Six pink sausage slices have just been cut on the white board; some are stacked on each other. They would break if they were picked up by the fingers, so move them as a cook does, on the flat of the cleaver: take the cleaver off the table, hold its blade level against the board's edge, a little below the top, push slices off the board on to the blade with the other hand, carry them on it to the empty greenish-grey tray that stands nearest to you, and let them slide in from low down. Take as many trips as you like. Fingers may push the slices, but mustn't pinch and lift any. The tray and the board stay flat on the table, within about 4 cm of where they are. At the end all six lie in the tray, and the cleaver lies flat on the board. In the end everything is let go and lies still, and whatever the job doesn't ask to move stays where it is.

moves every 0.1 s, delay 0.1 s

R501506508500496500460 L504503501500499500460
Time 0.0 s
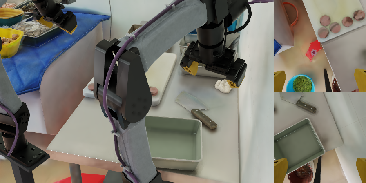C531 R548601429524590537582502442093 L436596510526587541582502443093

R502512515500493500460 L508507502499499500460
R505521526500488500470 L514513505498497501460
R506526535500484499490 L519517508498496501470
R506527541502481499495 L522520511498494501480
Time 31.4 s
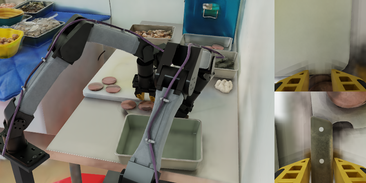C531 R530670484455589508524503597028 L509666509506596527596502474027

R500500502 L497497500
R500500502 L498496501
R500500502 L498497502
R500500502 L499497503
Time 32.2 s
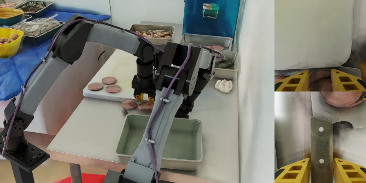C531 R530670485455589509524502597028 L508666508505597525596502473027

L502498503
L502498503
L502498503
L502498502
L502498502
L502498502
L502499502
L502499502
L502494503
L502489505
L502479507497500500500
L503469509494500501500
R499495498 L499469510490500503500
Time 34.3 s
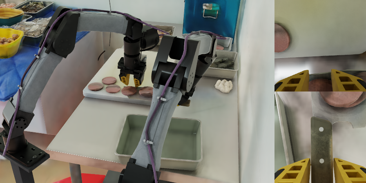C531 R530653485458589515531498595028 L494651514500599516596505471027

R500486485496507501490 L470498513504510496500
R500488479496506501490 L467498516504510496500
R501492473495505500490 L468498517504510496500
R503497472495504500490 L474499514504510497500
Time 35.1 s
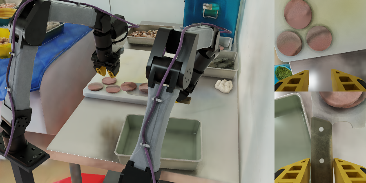C531 R529643471458590516540502592028 L470646521506597524592504461027

R514508461497500494490 L500503505501507497500
R514510453496499493490 L500505503500506497500
R514510464496499494490 L500504504500504497500
R515510464496499493490 L501504503500503497500
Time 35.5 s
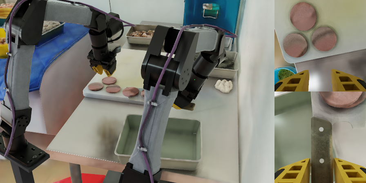C531 R530642461461591516541502591028 L469645522507597525591504458027

R514512461495499493490 L504504502500503498500
R513513450494499494490 L505504502500503498500
R513512461494498494490 L505505502499503498500
R513510462495498494490 L505505502499503498500
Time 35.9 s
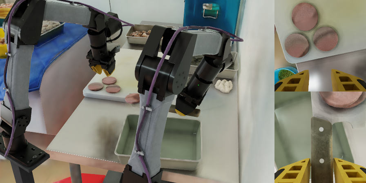C531 R533640449466592517543499590028 L468645522508597525590504457026

R511512458494498495490 L504505502
R509514456492498496490 L502505501
R511512455492498495490 L501505501
R509511456492498496490 L500505500
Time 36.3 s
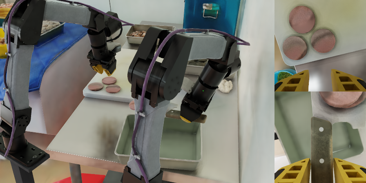C531 R535639441469593518544497590028 L469645523510596525590502456026

R507514454491498496490 L500504500
R507514454490497496490 L500504500
R506517461488496495490 L499504500
R506520468487495494490 L499504500
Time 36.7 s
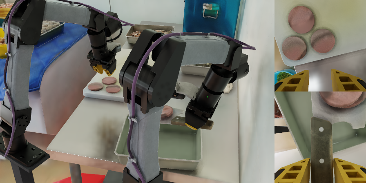C531 R538639432475595519545494589028 L469645523511596525589502455026

R506525476486495493490 L499504500
R508527482486495491490 L500504500
R509525488487495488490 L500504499
R509521492487496486490 L500503500
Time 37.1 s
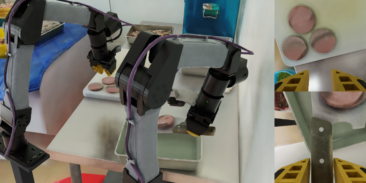C531 R539642427482598511541498591028 L469646523510596524590502455026

R506514493488497485490
R506509492488500485490
R506507490488501486490
R506507490488502487490
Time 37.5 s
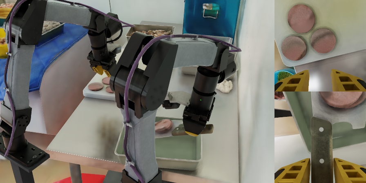C531 R538642428491599507537496593028 L469646523510597524590502455026

R507507490488503488490
R507508489488503489490
R508508489489503490490
R508508489489503491490
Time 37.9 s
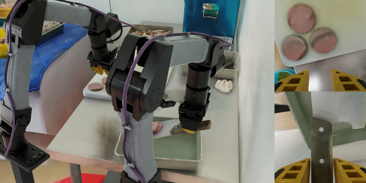C531 R537640428499600504536497593028 L469646523510597524590502455026

R509509489490503492490
R509510489490502494490
R509510488491502494490
R510510488491501494490
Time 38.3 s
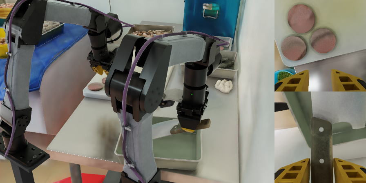C531 R537640429502600503538497593028 L469646523510597524590502455026

R509510489491501495490
R508510489491501495490
R507509492493501496490
R506507494494500498490
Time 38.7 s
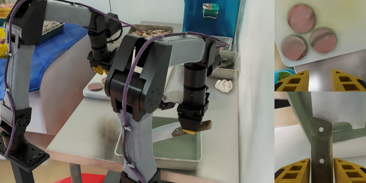C531 R538640427505600499538499592028 L469646523510597524590502455026

R504505497497500499490
R503504500
R502503501
R501502501
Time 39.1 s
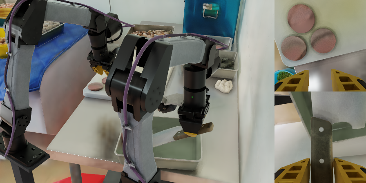C531 R539641425507600495539502592028 L469646523510597524590502455026

hold
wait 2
R507498498500500499490
R512496495
R521492492499499498490
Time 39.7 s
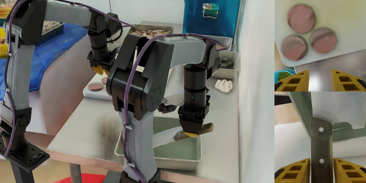C531 R539642425506600495539502592028 L469646523510597524590502455026

R528488490499499497490
R532483489499499495490
R533480488499499495490
R528478488499498495490
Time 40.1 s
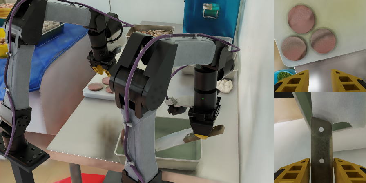C531 R547641422508599494541502591028 L469646523510597524590502455026

R524477487498498497490
R513473490497498498490
R506469492497498500490
R497471492499500503490
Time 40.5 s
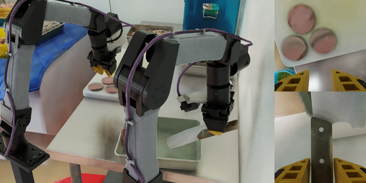C531 R555635420513599494541500591028 L469646523510597524590502455026

R490475490500502506490
R483484493501504509490
R477489499503505512490
R472497515505504514490
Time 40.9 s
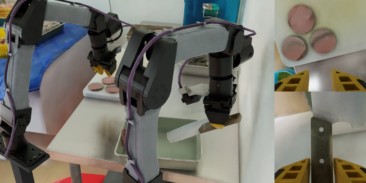C531 R554630419510599494542502591028 L469646523510597524590502455026

R470502527507503514490
R476502525506502511490
R474503529507502512490
R474505532507502512490
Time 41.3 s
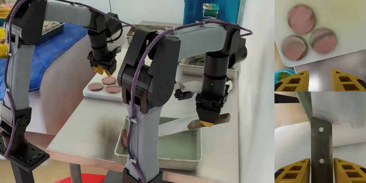C531 R547632425499600497543503590028 L469646523510597524590502455026

R471508539508501513490
R476506534507501511490
R477505536508502511490
R476506537509503512490
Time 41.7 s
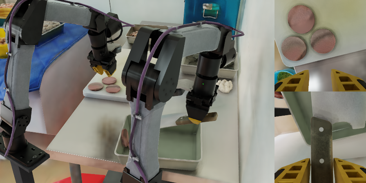C531 R540636433490599499542505591028 L469646523510597524590502455026

R472508543510502514490
R476505538509502512490
R475504538509502513490
R474504540510502513490
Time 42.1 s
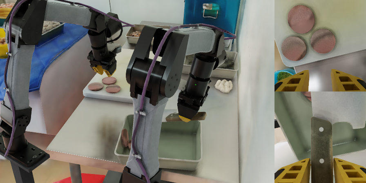C531 R535640442482598502541505591028 L469646523510597524590502455026

R471505545511502514490
R475502540510502513490
R475501541510501513490
R474501543510501512490
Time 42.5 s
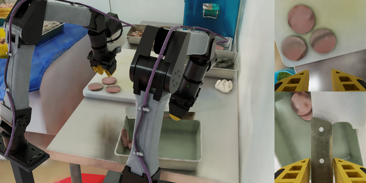C531 R528645450473596506541506591028 L469646523510597524590502455026

R470502548510500513490
R474499540509501512490
R474499540509501511490
R473499542509500510490
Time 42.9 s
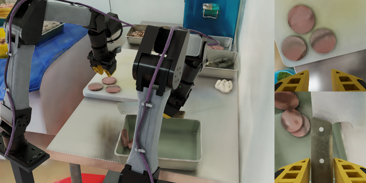C531 R522650460467594508539506592028 L469646523510597524590502455026

R470500547509499510490
R467502550508498511490
R467503549507498511490
R470500544507499510490
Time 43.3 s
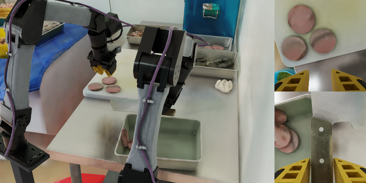C531 R515655471463593509536505593028 L469646523510597524590502455026

R469500543507499509490
R468500543507498509490
R474496536506499509490
R476501531506499509490
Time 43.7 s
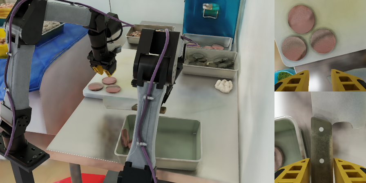C531 R509659481461592509533504594028 L469646523510597524590502455026

R479503526505499509490
R481502523505499509490
R482503522505498508490
R483502518506498508490
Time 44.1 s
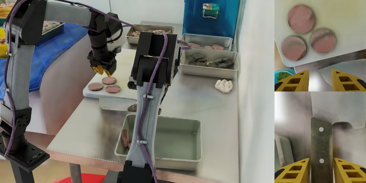C531 R506664485460591508531505595028 L469646523510597524590502455026

R484500518506498508490
R485497516506499508490
R485498514505499508490
R485498513505498507490
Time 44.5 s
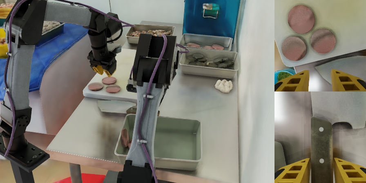C531 R505668487459591509530504595028 L469646523510597524590502455026

R485499512505498508490
R484500511504498508490
R485501511504498508490
R485501510503498507490
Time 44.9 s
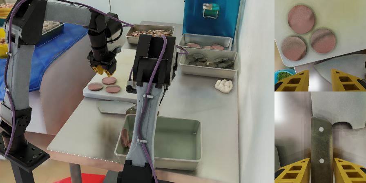C531 R504669488459591510529503596028 L469646523510597524590502455026

R486499508503498507490
R487498507503498506490
R488497506503499506490
R489497506502499506490
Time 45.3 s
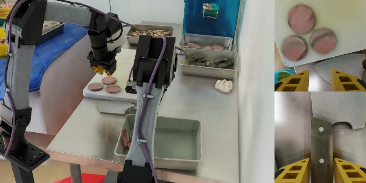C531 R503670489458590510529502596028 L469646523510597524590502455026

R489497505502499506490
R489497505502499506490
R490497505502499505490
R491496505502499505490
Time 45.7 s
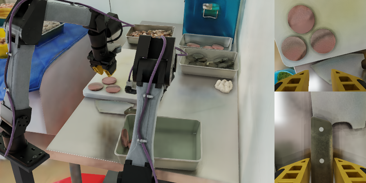C531 R502670490457589510529503596028 L469646523510597524590502455026

R494495504502499504490
R497496504
R500496504
R501497503
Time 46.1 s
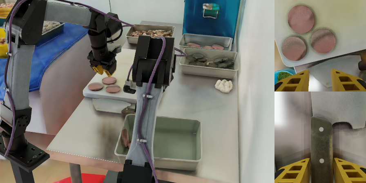C531 R500670490453588511528503596028 L469646523510597524590502455026

R502498502
R502499500
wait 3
L503503502500501500500
L505505505500503500500
L512510513500507500500
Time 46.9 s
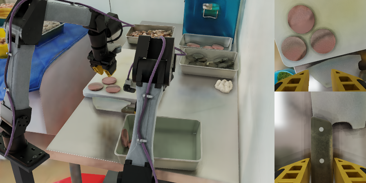C531 R500669491453587511528502596028 L470647523510597524589502455026

L518514519500511500500
R500499501 L522516523501514499500
R501499502 L523517524501515498500
R501499502 L522514524501515497500
